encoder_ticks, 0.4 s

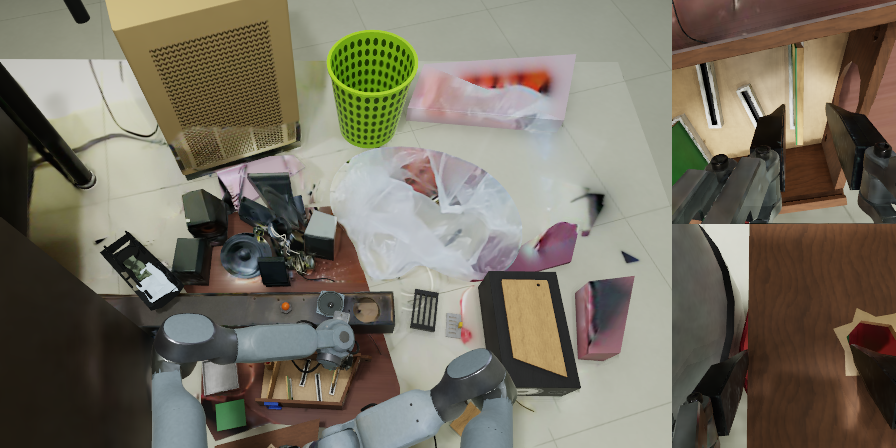R joints -9 75 -95 102 44 -28 5, 103 162 114, -16 56 -81, 96 28 1, 69. L joints -5 -71 82 -84 -145 22 -57, 382 13 113, 0 0 -100, -20 -98 0, 26. Camera 74 -16 1528, 48 3 -88, 2 -100 -2
1951,2899,970,3212,2546,1731,2106,69,1994,1239,2980,1096,401,2299,1398,26

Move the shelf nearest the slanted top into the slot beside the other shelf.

1933,2945,963,3166,2564,1739,2119,50,1994,1239,2980,1096,401,2299,1398,26
